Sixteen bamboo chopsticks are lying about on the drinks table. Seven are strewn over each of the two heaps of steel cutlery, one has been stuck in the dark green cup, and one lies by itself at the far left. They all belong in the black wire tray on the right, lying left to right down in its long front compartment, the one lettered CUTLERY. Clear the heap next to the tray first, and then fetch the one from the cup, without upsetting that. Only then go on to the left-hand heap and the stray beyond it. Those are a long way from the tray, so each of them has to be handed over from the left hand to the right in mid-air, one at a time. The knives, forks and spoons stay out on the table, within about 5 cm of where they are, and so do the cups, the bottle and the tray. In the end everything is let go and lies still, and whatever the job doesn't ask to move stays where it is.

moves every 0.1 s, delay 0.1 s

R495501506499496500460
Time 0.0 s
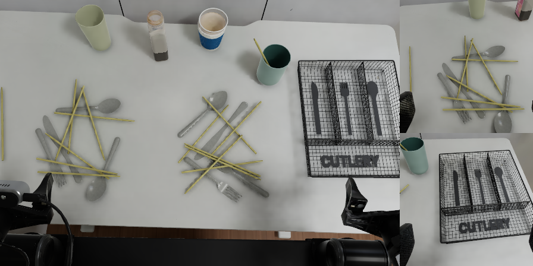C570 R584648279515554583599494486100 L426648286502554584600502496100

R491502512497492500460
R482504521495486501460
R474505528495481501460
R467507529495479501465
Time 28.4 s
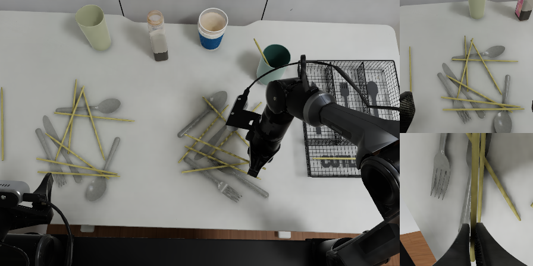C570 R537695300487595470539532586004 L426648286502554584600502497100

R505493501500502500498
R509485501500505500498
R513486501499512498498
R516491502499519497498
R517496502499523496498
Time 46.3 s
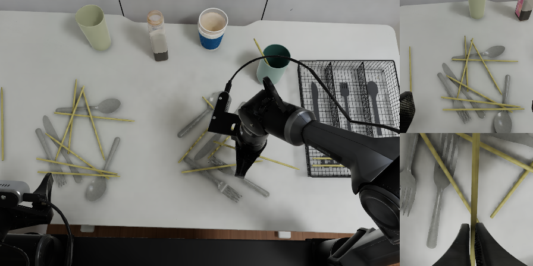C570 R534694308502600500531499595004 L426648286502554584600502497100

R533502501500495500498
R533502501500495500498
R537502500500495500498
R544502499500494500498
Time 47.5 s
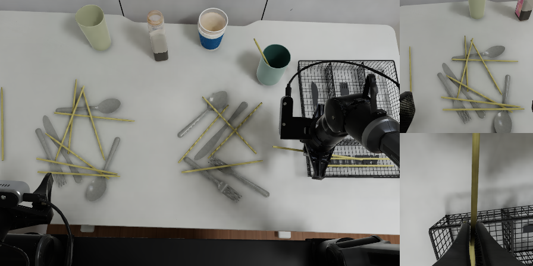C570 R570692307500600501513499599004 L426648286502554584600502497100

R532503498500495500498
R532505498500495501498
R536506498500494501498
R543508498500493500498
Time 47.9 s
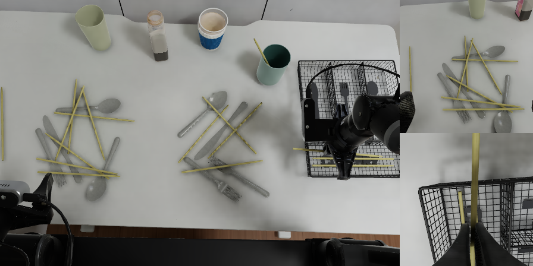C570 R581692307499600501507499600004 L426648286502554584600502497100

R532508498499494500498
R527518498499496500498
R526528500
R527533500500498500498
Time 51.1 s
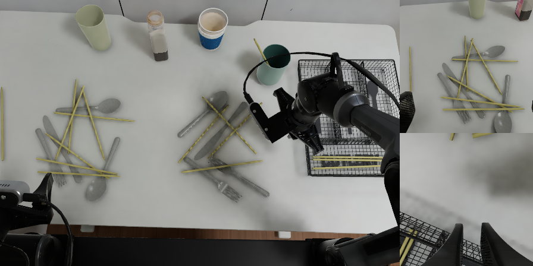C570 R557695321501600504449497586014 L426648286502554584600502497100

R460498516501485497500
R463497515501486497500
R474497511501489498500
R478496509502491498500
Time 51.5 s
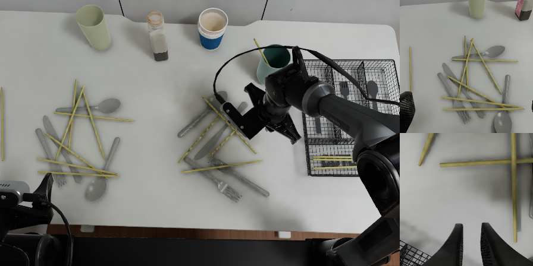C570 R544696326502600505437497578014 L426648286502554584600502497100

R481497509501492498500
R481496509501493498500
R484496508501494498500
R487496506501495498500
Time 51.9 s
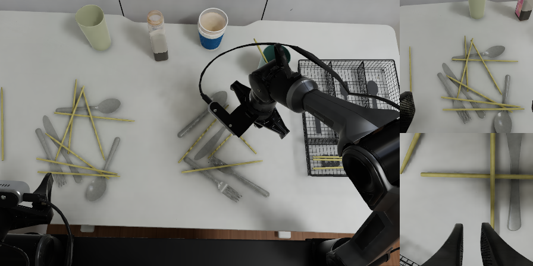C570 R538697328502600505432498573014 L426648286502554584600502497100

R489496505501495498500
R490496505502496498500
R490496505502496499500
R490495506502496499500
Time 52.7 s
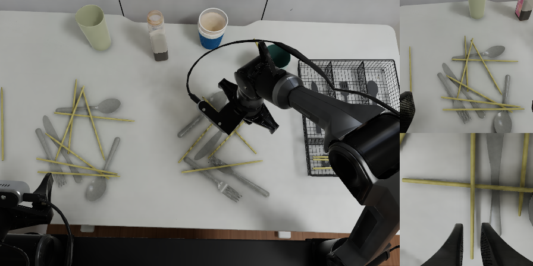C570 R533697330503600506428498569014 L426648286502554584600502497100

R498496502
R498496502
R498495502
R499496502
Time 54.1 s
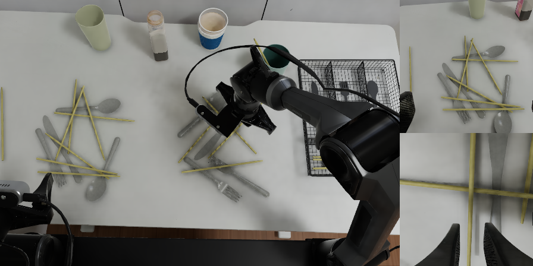C570 R532702331505600507426499568019 L426648286502554584600502497100

R500529498
R500518498
R501508498
R501505498
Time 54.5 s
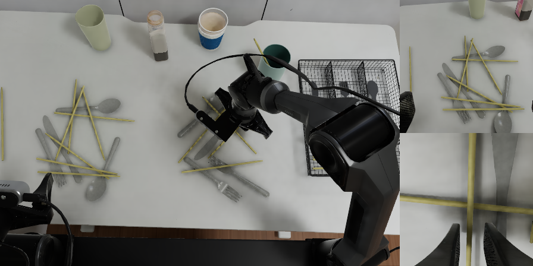C570 R532709332505600507427498568019 L426648286502554584600502497100

R501505497
R501504498
R501503499
hold
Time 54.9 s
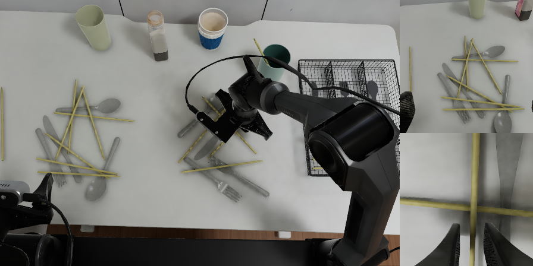C570 R532710331505600507427499569019 L426648286502554584600502497100

R500500500500500500481
R500500500500500500481
R500500500500500500494
hold
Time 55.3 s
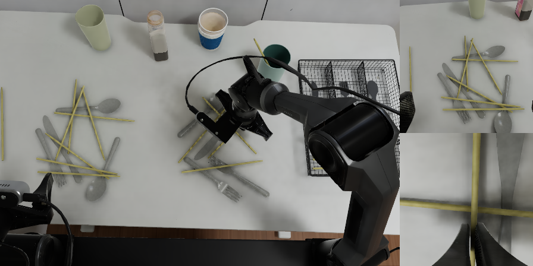C570 R532711331505600507427499569004 L426648286502554584600502497100

hold
hold
R507499506
R513498513
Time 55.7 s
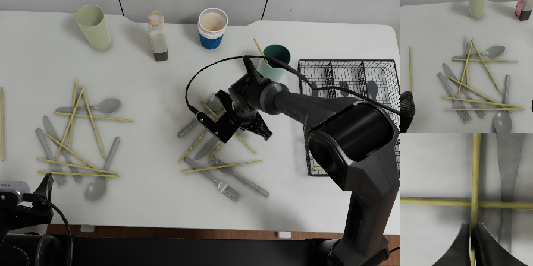C570 R533711331505600507427499569004 L426648286502554584600502497100

R511495512
R506491509
R501479505
R500468503
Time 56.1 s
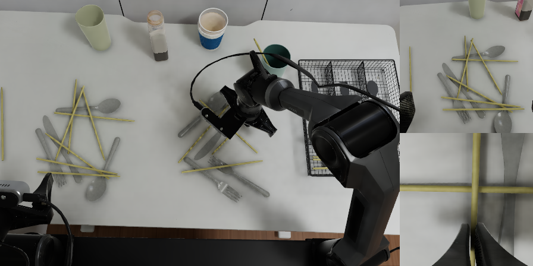C570 R535710333505600507427499569004 L426648286502554584600502497100

R499457503
R499452503
R498464502
R498478501
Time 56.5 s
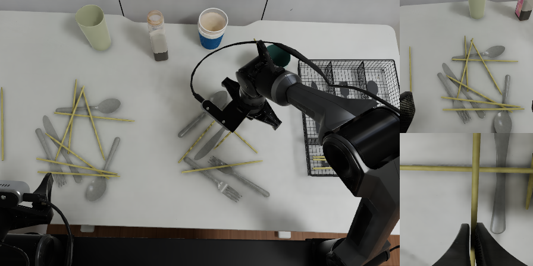C570 R536699334506600507427499568004 L426648286502554584600502497100

R498489501
R498492501
R498492501
R498493501
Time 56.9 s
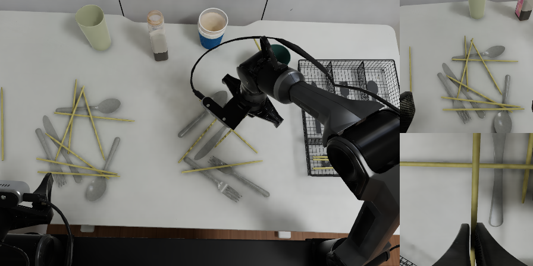C570 R536697334506600507427500568004 L426648286502554584600502497100

R498495501
R499498501
hold
hold
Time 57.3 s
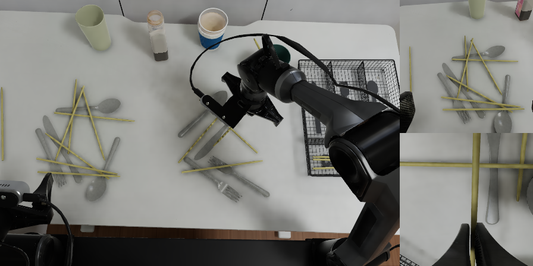C570 R535695334505600507427499568004 L426648286502554584600502497100

hold
R512500497499502500498
R523499493499503500498
R535500488498508500498
R540502485497511500498
R540502485496513501498
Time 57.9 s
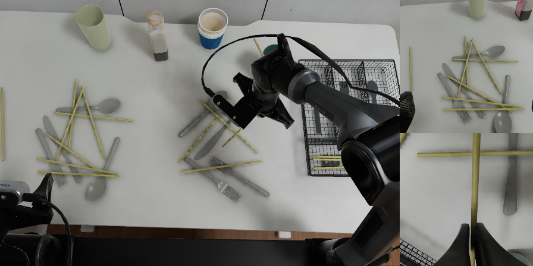C570 R543694332505600505431500572004 L426648286502554584600502497100

R540502486496514501498
R540502485496514501498
R541502484497514500498
R527503489498509500498
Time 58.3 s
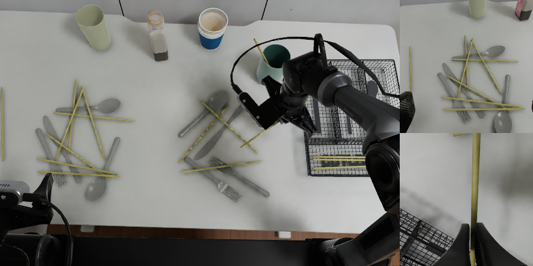C570 R557694327505600500444503583004 L426648286502554584600502497100

R527503489498509500498
R532502488497511501498
R539502485496513501498
R528502488497509500498
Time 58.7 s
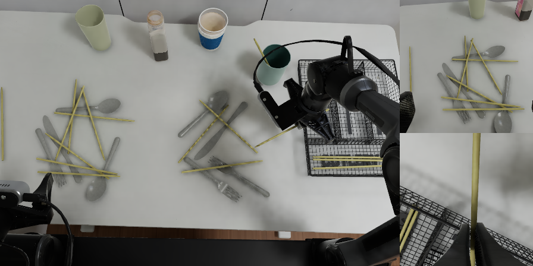C570 R567693324504600498455504589004 L426648286502554584600502497100

R528503486496509500498
R532502484495511500498
R539502481495513500498
R527502484496509500498
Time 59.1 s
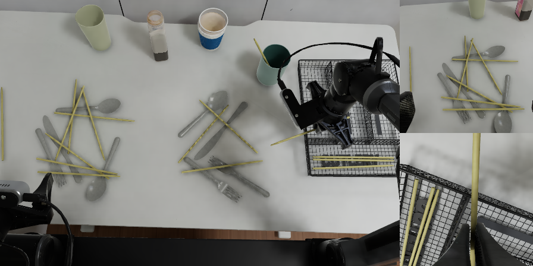C570 R578693321503600495466506594004 L426648286502554584600502497100

R527503484496509500498
R532503483495511501498
R539503480494513501498
R526503484495509501498
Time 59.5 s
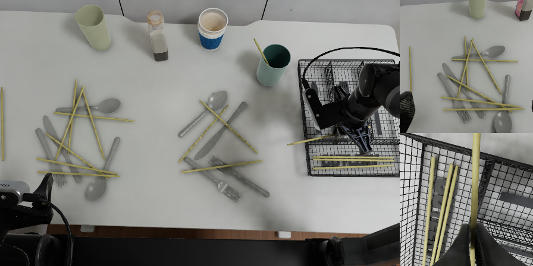C570 R588693317502600492478509597004 L426648286502554584600502497100

R525505484495509500498
R530507483495511500498
R537509481495513501498
R535520480495510501498
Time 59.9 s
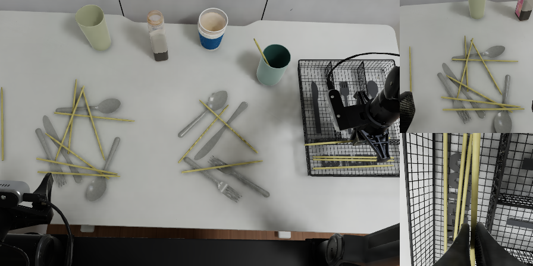C570 R599693312500599489491511599004 L426648286502554584600502497100

R529530481495506501498
R523534484496503500498
R513541485
R506545487
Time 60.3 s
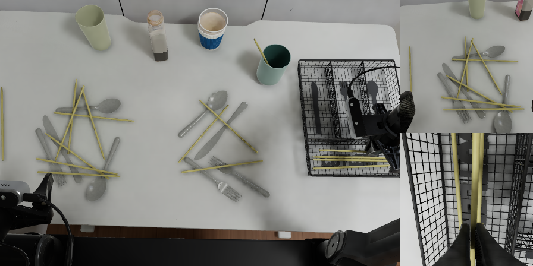C570 R608700308497599486501514599004 L426648286502554584600502497100

R502537489
R501523492
R501512494
R501508494
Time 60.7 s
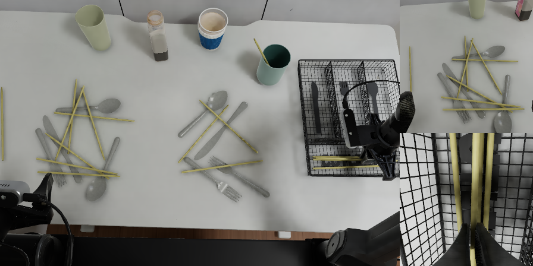C570 R608709306498599486500514599004 L426648286502554584600502497100

R501507493
R500506494
R500503497
R500501499500500500514
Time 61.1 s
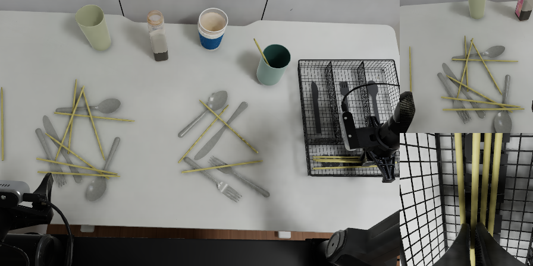C570 R609710305498599484499516599004 L426648286502554584600502497100

R499501499500500500512
R500487501500500500507
R500472505
R490457510501502500500
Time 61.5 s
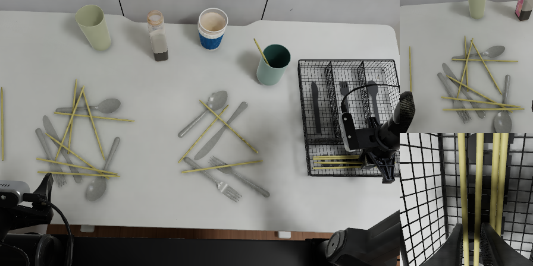C570 R609710304498599483499516599014 L426648286502554584600502497100

R480447516502504500500
R467459516503508501500
R458473515504512501500
R455484513504513501500
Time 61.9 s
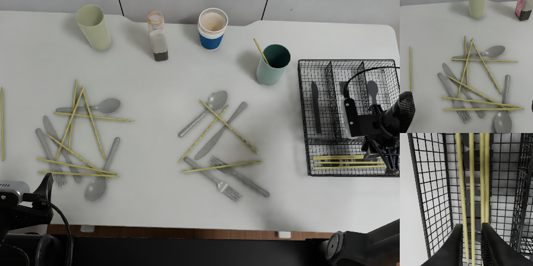C570 R603697308498599484504516599014 L426648286502554584600502497100

R453489512504514501500
R452493510504514501500
R452495509504514502500
R452496511505514502500
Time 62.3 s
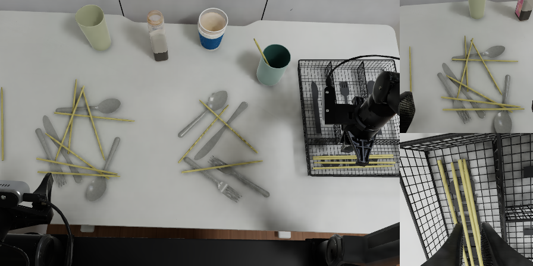C570 R590695311497599487517513598014 L426648286502554584600502497100

R452497512506515501500
R452497512506515501500
R452497512506515501500
R452497512505514502500
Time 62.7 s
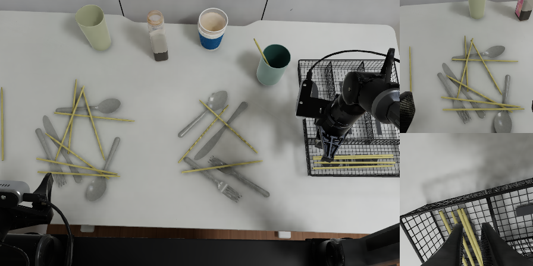C570 R575696314497600491532509594014 L426648286502554584600502497100

R452498512505514502500
R452498512505514502500
R451498514506515502500
R451498516506515502500
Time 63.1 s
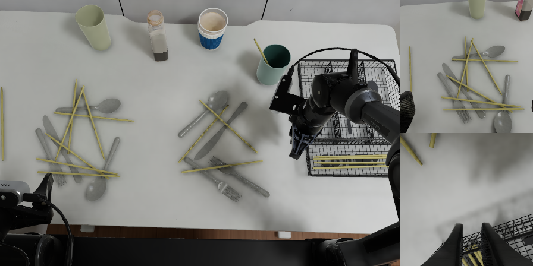C570 R562697316497600495545506589014 L426648286502554584600502497100

R450498515505514502500
R451498515505514502500
R455498514505513502500
R466497511504509502500
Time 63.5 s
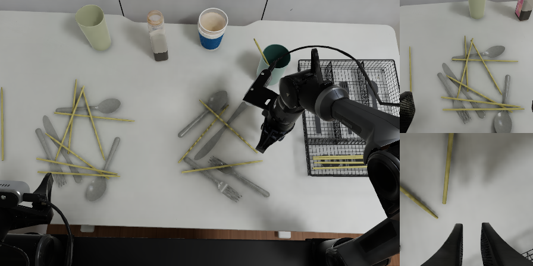C570 R547698320497600499559503581014 L426648286502554584600502497100

R472496510504506501500
R475496510504505501500
R476496510504504501500
R478496509503503501500
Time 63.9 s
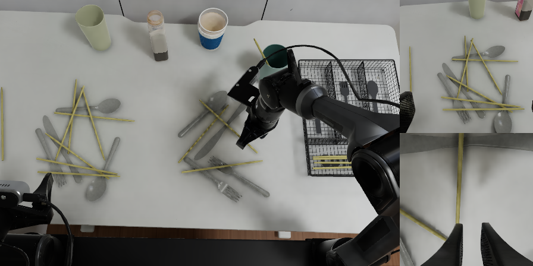C570 R539698322497600501565501576014 L426648286502554584600502497100

R481496508503502501500
R483495507503502501500
R485495506502502501500
R485495506
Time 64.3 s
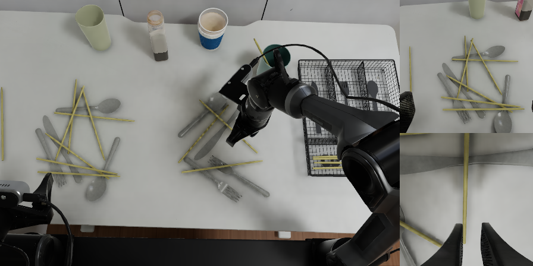C570 R535699323498600503568499574014 L426648286502554584600502497100

R485495505
R487495504502501501500
R490495503
R493495503
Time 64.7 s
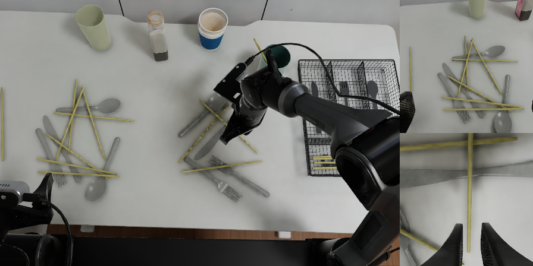C570 R532699324498600504569499572014 L426648286502554584600502497100

R494495503
R494495503
R495495502
R497497502
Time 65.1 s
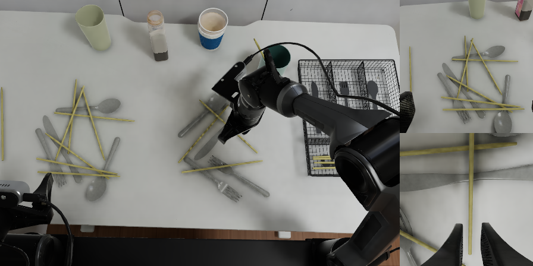C570 R531698325497600505569498572014 L426648286502554584600502497100

R499498501
hold
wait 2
R500514500500500500506
R500529501500500500506
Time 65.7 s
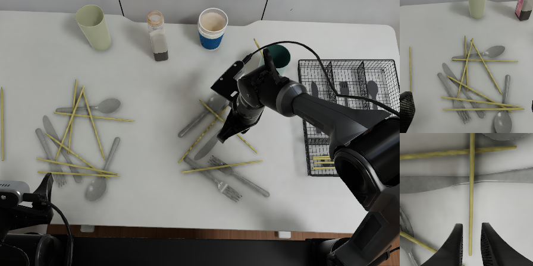C570 R530698325497600505569498572016 L426648286502554584600502497100

R501527500
R501532499
R502536499
R502529499
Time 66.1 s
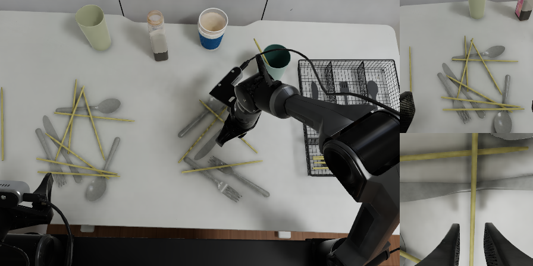C570 R530707325497600504569499573020 L426648286502554584600502497100

R503517499
R502507500
R502504500
R502504499
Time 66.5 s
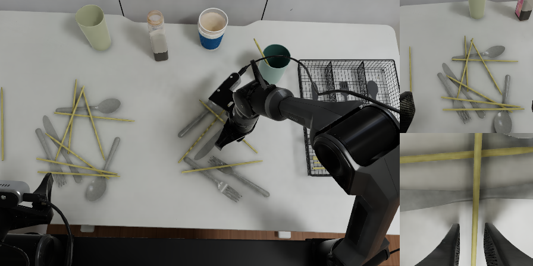C570 R530711325497600505569499573020 L426648286502554584600502497100

R502504499
R502503499
R502502499
R502502499499500500481
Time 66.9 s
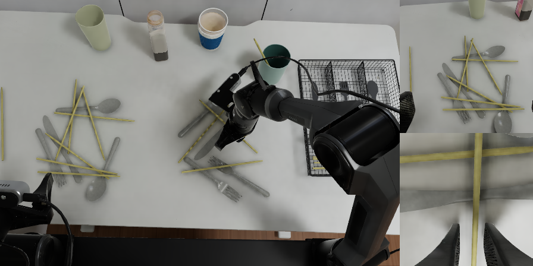C570 R530712325497600505569498573020 L426648286502554584600502497100

R501501500499500500481
R501500500500500500494
hold
hold
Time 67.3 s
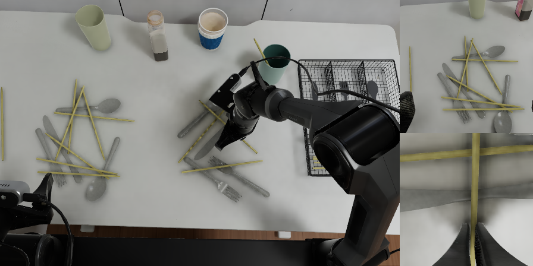C570 R530712325497600505569499573004 L426648286502554584600502497100

hold
R501496500
R501491500
R501479500
R500467500
R499457501
R497452503
R496465502
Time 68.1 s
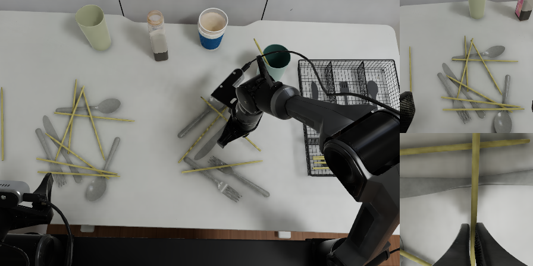C570 R531704325498600504569498572004 L426648286502554584600502497100

R496478501
R496489501
R496491502
R495491503
